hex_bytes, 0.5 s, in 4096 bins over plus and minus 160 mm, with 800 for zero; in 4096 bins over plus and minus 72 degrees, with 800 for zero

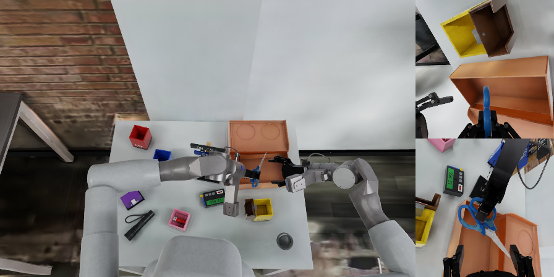R 238 1045 393, -72 64 27, -16 -52 84, 70. L 170 1064 383, 51 84 19, -85 44 31, 8. Camera 1214, 0 89 45, 100 0 0

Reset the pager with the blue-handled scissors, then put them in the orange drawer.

7FB80E7F37FC7FC7FE000761995947797879B4CFFF
